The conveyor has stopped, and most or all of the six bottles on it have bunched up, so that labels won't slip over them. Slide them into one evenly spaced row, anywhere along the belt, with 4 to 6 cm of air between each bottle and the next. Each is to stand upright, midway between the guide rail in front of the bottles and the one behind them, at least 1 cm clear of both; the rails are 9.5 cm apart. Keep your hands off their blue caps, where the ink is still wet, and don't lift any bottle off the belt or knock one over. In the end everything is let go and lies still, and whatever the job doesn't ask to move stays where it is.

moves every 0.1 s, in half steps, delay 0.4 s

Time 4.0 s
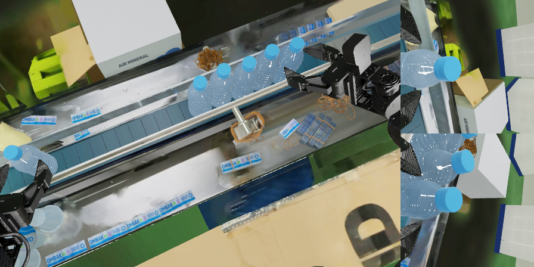C574 R560698357442554561572500569068e633668244 L400699291487554583599500515068e437674164

R500500500500500500484 L502502501500500500485
R507500503 L519500506
R515500506 L536500513
R526500511 L560500522
R533500514 L573500528
R530500512 L563500521
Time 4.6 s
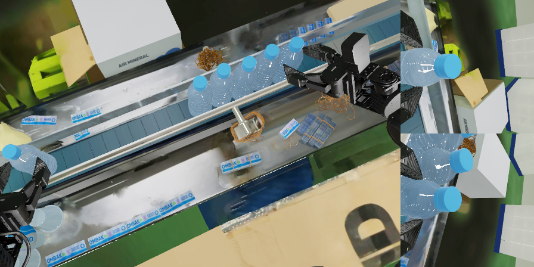C574 R560698358442554561572500569061e633668245 L400699292486554583599501516061e438675164

R528500511 L561500521
R531500513 L566500525
R535500514 L577500527
R535500514 L576500527
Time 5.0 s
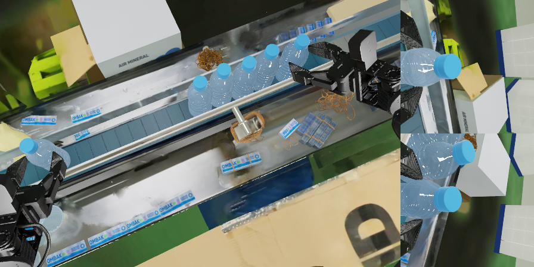C574 R564698359442554561572500569061e634667245 L410699296486554583599501516061e442678168

R535500514 L576500527
R535500514 L576500527
R535500514 L574500526
R533500514 L574500526
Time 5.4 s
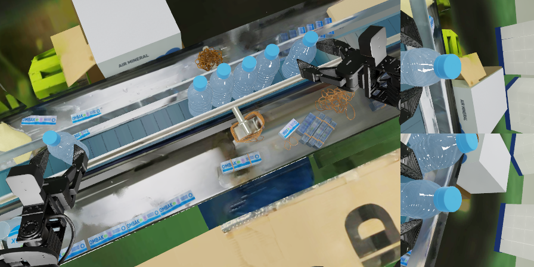C574 R569698362442554561572500569061e636665245 L422699300486554583599501516061e447682173

R531500513 L570500524
R522500509 L548500515
R519500508 L539500511e499498508
R519500508 L534500512e494498508
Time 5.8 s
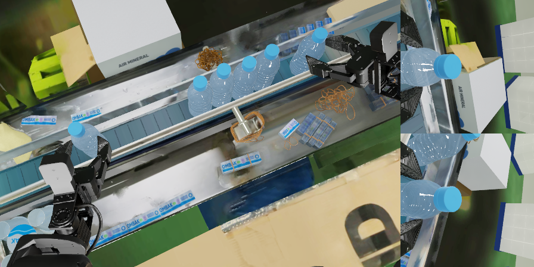C574 R575698364442554561572500569061e638663245 L436699305486554583599501517061e453685178

R519500508 L536500513
R517500507 L528500511
R513500505 L527500509
R514500503 L519500508
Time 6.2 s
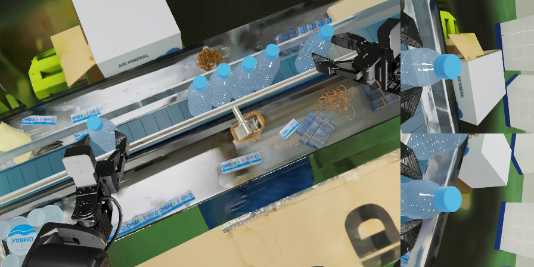C574 R579698366442554561572500569061e638662246 L445699308486554583599501516061e457686182

R510500502 L517500505e484494502
R509500504 L514500503e478492500
R507500503 L509502504
R509500504 L511500505
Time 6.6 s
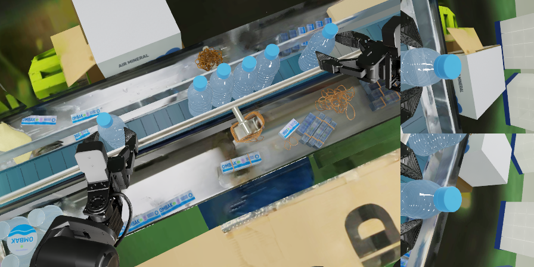C574 R581698367442554561572500569061e639662246 L450699310486554583599501516061e458686184

R509500504 L513500505
R509500504 L511500505e487494501
R506500502 L506500502e484494498
R504500502
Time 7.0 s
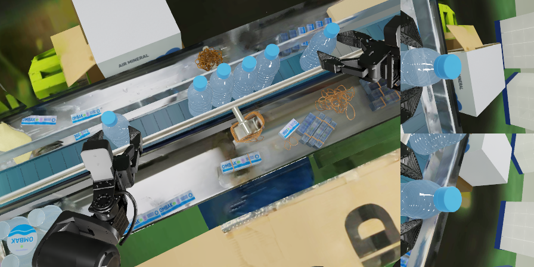C574 R582698367442554561572500569061e639661246 L452699311486554583599501516061e456686184

R504500502
R504500502
R504500502
hold
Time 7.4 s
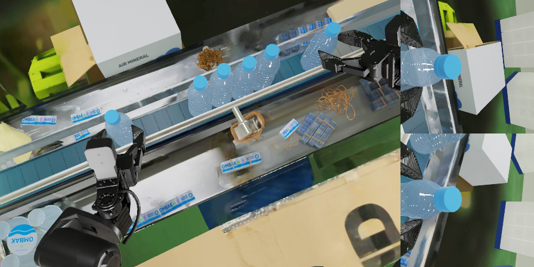C574 R582698367442554561572500569061e639661246 L454699311487554583599500515061e455685184

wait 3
R501500498500500500516 L501500498500500500517
R503500499500500500516 L501500498500500500517
R516484481500500500513 L504486476500500500514
R530470465500498500506 L507472455501500498506
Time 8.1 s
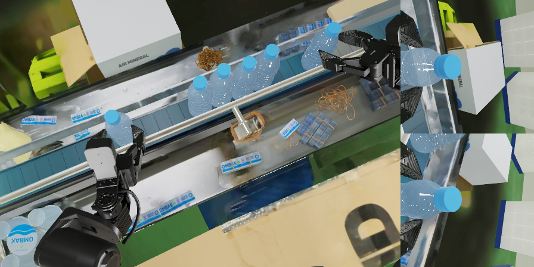C574 R583698368442554561572500569061e639661246 L454699312487554583599500515061e455685184

R512466451500494500500 L507464445501500498515e493498469
R487474443499492502500 L505462440500500500514e489496469
R480480453499492502500 L496472451499500502511
R462492465498494499500 L486478455500500500505
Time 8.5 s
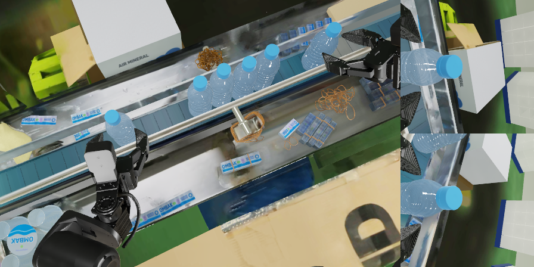C574 R586696366442554561572499569075e640661244 L454697308487554583599500515076e455685183

R440496467500492500500 L473480450
R431496468499490502500 L464482451e455476447
R432496470499490502500 L460484451e441466439
R430492471499490502500 L452488452
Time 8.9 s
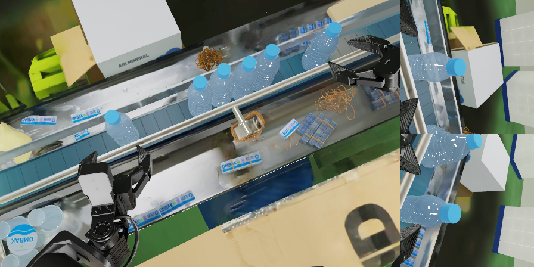C574 R584691357440554559570499572076e643659238 L455690298488554583599500514090e453685177

R434494471499492502500 L461486458
R458494481501494503500 L475492472e467470459
R465498486501494503500 L491486479e465470470
R465500486 L500484478
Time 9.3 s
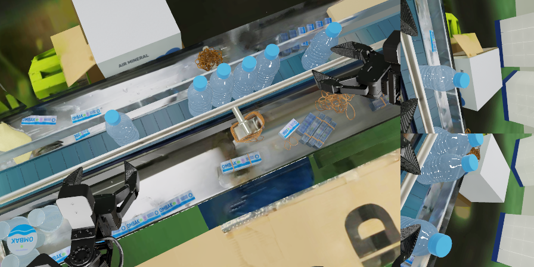C574 R572690351437555555565499576076e642660238 L449686288489554583599499514090e446681168

R462498487500494500500 L500478485
R469496487 L499480487
R475496492 L499482491e473476487
R478496491 L499486493e470472483
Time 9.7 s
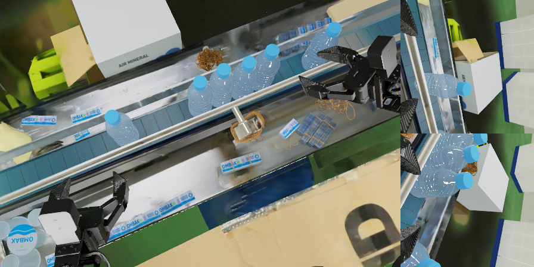C574 R564690348435554553563499578076e641662239 L445683283488554583599499515090e441676161

R480498492499496502500 L502494490
R483498493 L503494493
R485498494 L500492494
R485498494 L500492494
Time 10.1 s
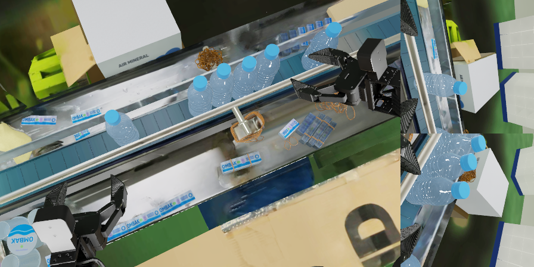C574 R560690346434555552561499579076e640662241 L445679281488554583599499515090e438673160

R483498493 L500492494
R487498495 L500496496e488488493
R492498494 Le490490494
R493498495 L503502499
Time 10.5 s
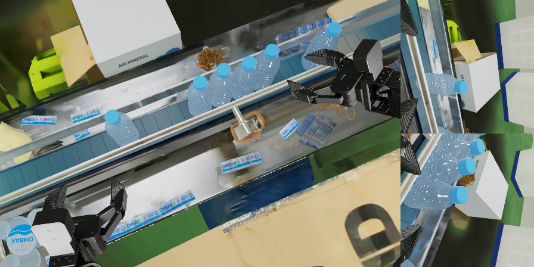C574 R557690345433554551561499580076e640663241 L445677279488554583599499515090e436671159

R493498495 L504502500
R495500496
R494498498
R496500498
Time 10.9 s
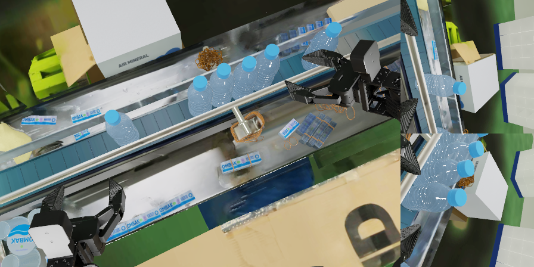C574 R556690345433554551560499580076e639663242 L445676279488554583599500515090e434670158

hold
hold
hold
hold
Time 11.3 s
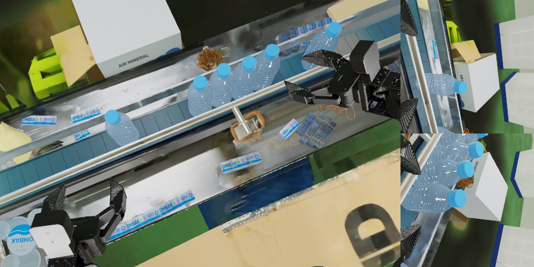C574 R556689345433554551560500580076e639663242 L445676279488554583599499515090e434670158

R479516513
R458532528500498500500
R469522522
R476516522
R473522528
R473522524500500500493
R478514521500500500493
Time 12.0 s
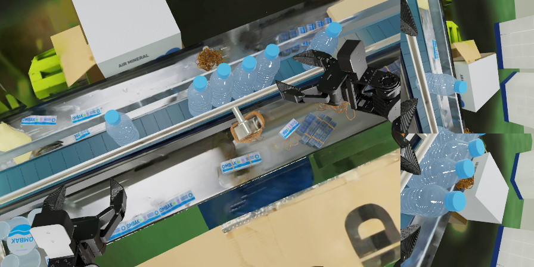C574 R551693347432554550559500581076e637664245 L445676279488554583599499515090e434670158

R488508514500500500470
R497502507500502500473
R501500503500502500480
R500500500500500500484
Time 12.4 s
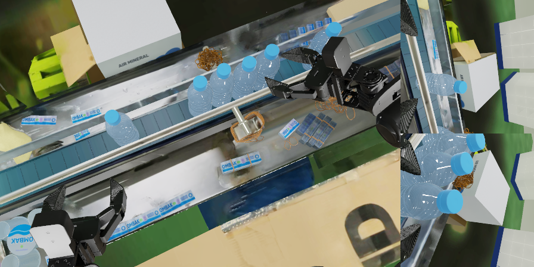C574 R545698351432554549559500581073e634666249 L445676279488554583599499515090e434670158

R500500500500500500484
R500502500500500500484
R517502505500508500490
R535500510500516500490
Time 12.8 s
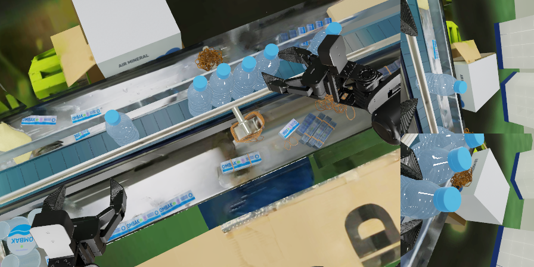C574 R544698353432554550559500580061e633666251 L445676279488554583599499515090e434670158

R529500508500512500490
R524502505500508500490
R527502507500510500490
R529502508501510498490
R526502506501508498490
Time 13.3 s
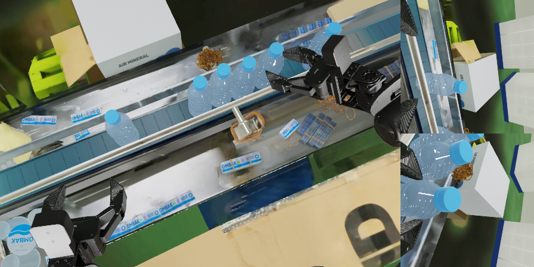C574 R548698354435554554564500577061e632667249 L445676279488554583599499515090e434670158

R522502505500506500490
R519502506500506500490
R516502504
R516502504499506497490
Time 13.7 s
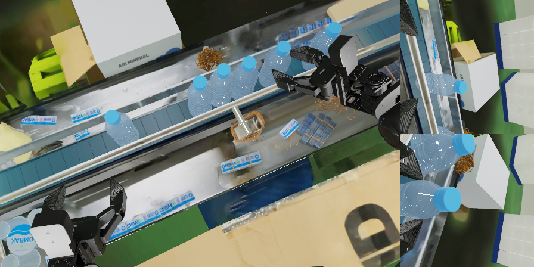C574 R552698355438554557568500573061e632668247 L445676279488554583599499515090e434670158

R516502504499506497490
R516500504500506500490
R514500503
R508502501
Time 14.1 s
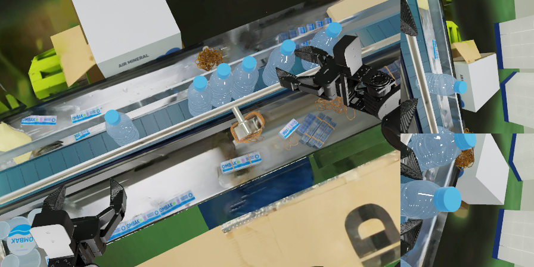C574 R555698356440554559570500571061e632668245 L445676279488554583599499515090e434670158

R506502502
R504502502
R504500502
R504500502
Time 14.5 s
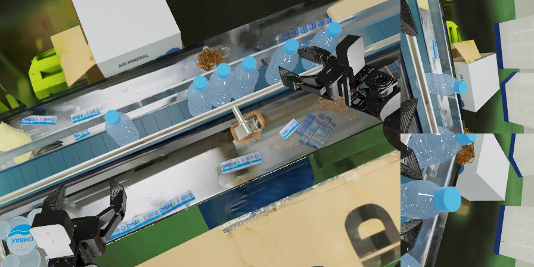C574 R557698356441554561572500569061e632669245 L445676279488554583599499515090e434670158

R504502502
R504502502
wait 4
R502500501500500500516
R503500499500500500516
R519482480500500500513
R531464461500502500506
R503464450500508500500
R466476445500514500500
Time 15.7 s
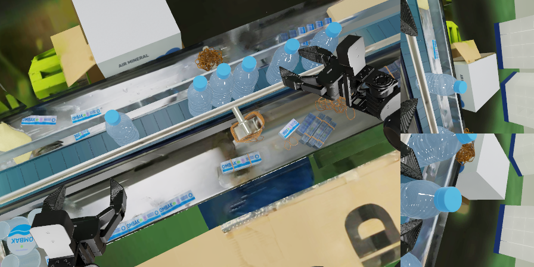C574 R557698356442554561573500569066e632669244 L445676279488554583599499515090e434670158

R454478453501510503500
R441482465502510505500
R432490472501514503500
R414490467500510504500
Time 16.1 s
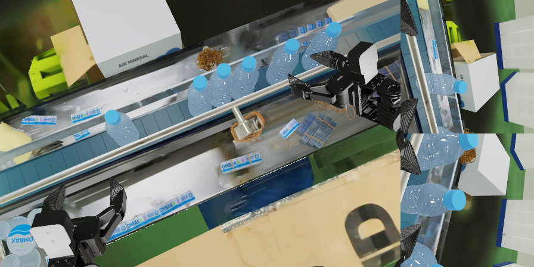C574 R561694349447555564577499564076e632670239 L445676279488554583599499515090e434670158

R438484481502504505500
R443488481502506505500
R438494477501512503500e449522498
R415492465500510504500e438522498
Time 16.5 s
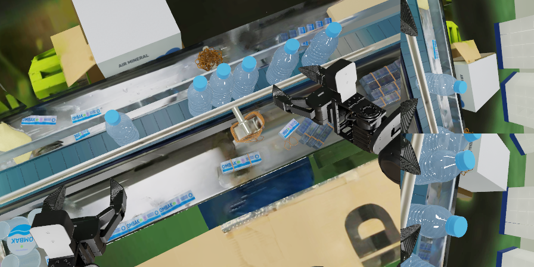C574 R552693342455556570583499555076e621679236 L445676279488554583599499515090e434670158

R447490481
R443490477500504504500
R439494475501512503500
R413492464500510504500e440514493
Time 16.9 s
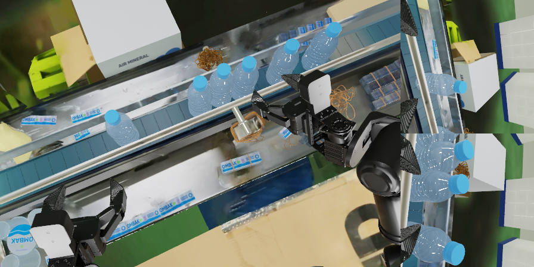C574 R541693338461555574588499548076e609684235 L445676279488554583599499515090e434670158

R443492477500504504500e482502508
R446496480501504503500
R444498477502512501500
R423496466498510504500
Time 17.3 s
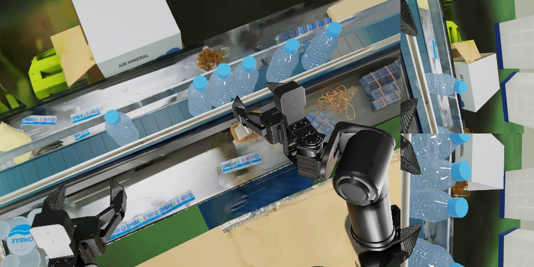C574 R531693333467555577592499540076e598688233 L445676279488554583599499515090e434670158

R444496477498506504500e477502510
R450494484500504504500e495498522
R464500492503504499500
R461500489500502500500
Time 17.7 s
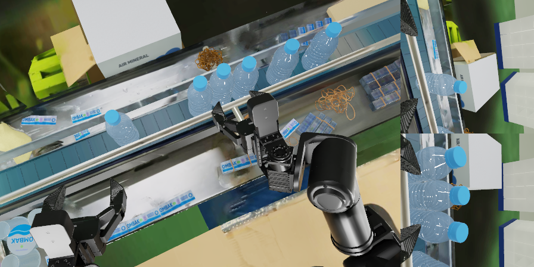C574 R521693329473554580595498533076e591689233 L445676279488554583599499515090e434670158

R467498491499504502500
R473496493e503498525
R474496494501502503500e516496535
R485496500
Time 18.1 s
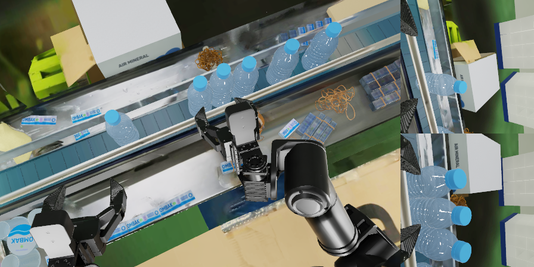C574 R513693326477554581596499528076e587689234 L445676279488554583599499515090e434670158

R483496495
R486496497500502500500
R486498498e504496523
R482496497e509496525
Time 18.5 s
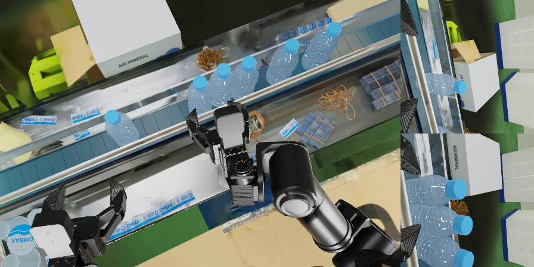C574 R509694325479554581597500525076e585689237 L445676279488554583599499515090e434670158

R491496501502500501500
R492496499
R496498500
R496496498
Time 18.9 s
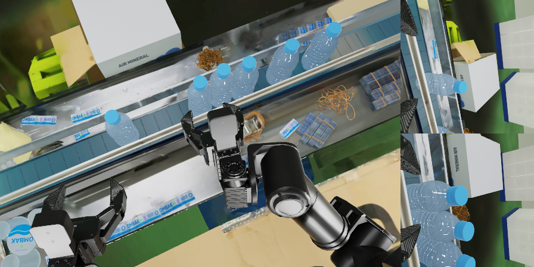C574 R506694324481555581597500523076e585688239 L445676279488554583599499515090e434670158

R496496498
R496496500
R496496500
R496496498
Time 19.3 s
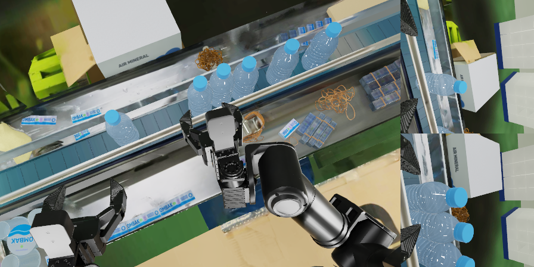C574 R506694324481554582597500523076e585688240 L445676279488554583599499515090e434670158

hold
hold
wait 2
R495510513
R490518529
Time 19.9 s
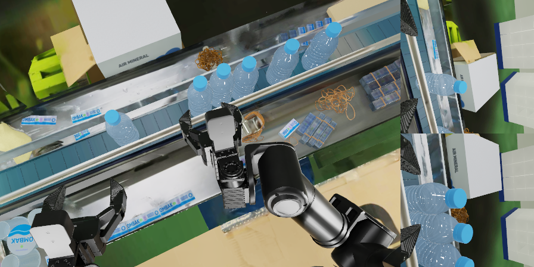C574 R505693324480554582597500523076e585688240 L445676279488554583599499515090e434670158

R495522533
R499520530e514492534
R501516524501500498493e519492534
R502514520502500496493
R502508512501500498470
R502504505501500498473
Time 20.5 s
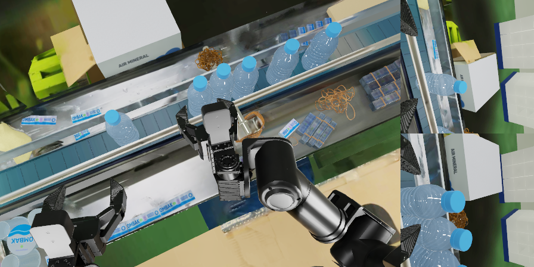C574 R503696328479554581597502524076e585688243 L445676279488554583599499515090e434670158

R503502503501500498480
R503502503501500498487
R504502502501500498487
R504502502501500498487
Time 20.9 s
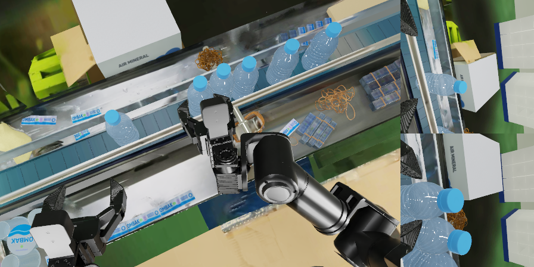C574 R503698331480554582597501524061e587687246 L445676279488554583599499515090e434670158

R491502496501494498490
R480502492500486500490
R460502481500474500490e525488534
R448502474500466500490e529484544
R444502473501472498490
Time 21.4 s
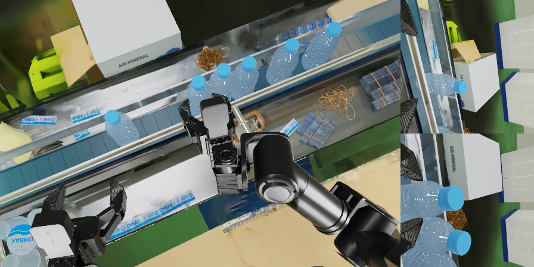C574 R502698331479554582597500524058e587686247 L445676279488554583599499515090e434670158

R453502478501484498490
R453502477498488499490
R472502484498492499490
R476502486e496492520
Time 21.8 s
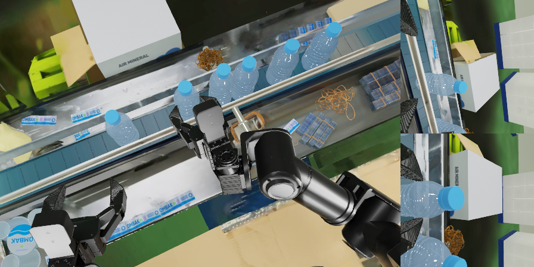C574 R494698328465554577591501541058e591685252 L445676279488554583599499515090e434670158

R475502488e494492519
R475502488
R480502490
R481502488
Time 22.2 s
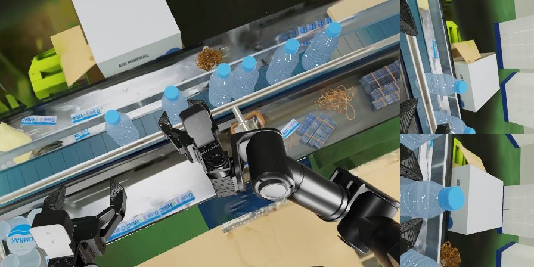C574 R487698325460554574588500547058e588684255 L445676279488554583599499515090e434670158

R484502491
R486502492e498494514
R489502491e501492518
R490502494
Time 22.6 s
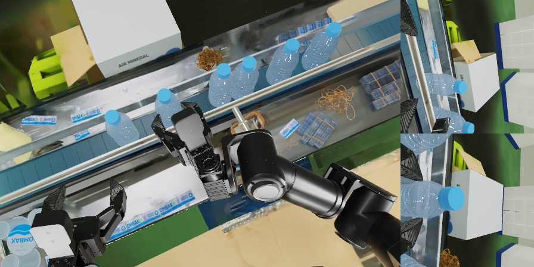C574 R483698323460554574588500547058e586683257 L445676279488554583599499515090e434670158

R490502494
R492502494
R493502495
R497502497
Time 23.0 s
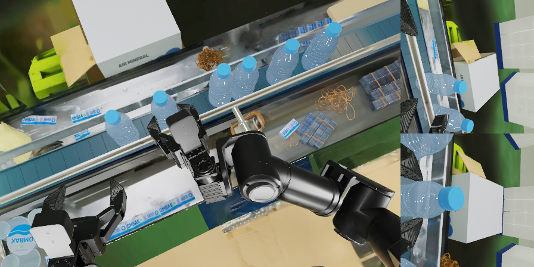C574 R481698322460554574588500548058e585682259 L445676279488554583599499515090e434670158

R497502497
R497502497
R497502497
hold
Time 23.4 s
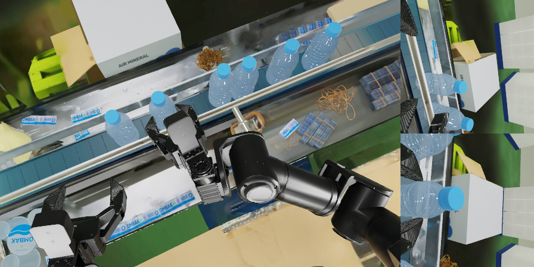C574 R480698321460554574588500548058e584682259 L445676279488554583599500515090e434670158

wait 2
R501500498500500500519
R502500496500500500519
R515486480500500500516
R527470466500502500507
R549468481502510501500
R567474499501518503500
R556486506499514502500
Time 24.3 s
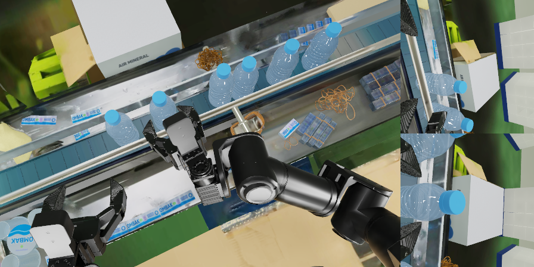C574 R480698320460554574588500548072e585683259 L445676279488554583599500515090e434670158

R554494516500514500500
R566494529501518498500
R563494530502516501500
R563494530502518501500e521506474
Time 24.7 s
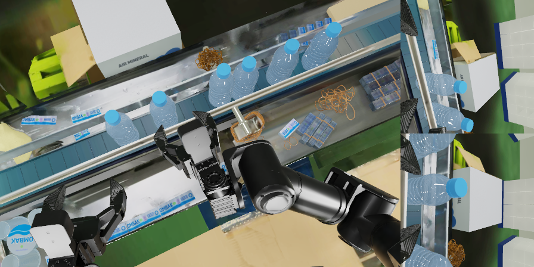C574 R489693316465554576591500542076e588684255 L445676279488554583599500515090e434670158

R566496529500518500500e515508469
R559496524499516502500
R539496516500510500500
R532498517501510498500
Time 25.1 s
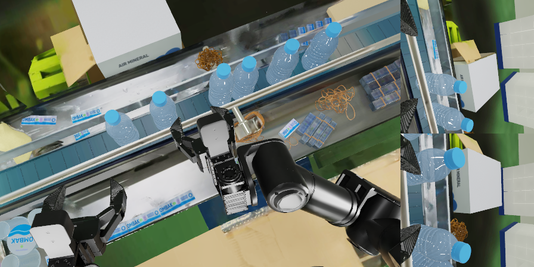C574 R501692321473554580595500532076e593684253 L445676279488554583599500515090e434670158

R531498519502510501500e501504483
R531500519502510501500e499506480
R525500512500508500500
R519498512
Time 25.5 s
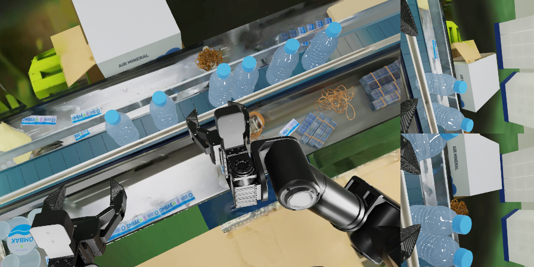C574 R510692325480555581597500524076e595685249 L445676279488554583599500515090e434670158

R517496511502504501500
R515498511
R515496511502506501500e494504489
R517496511500506500500e490504487
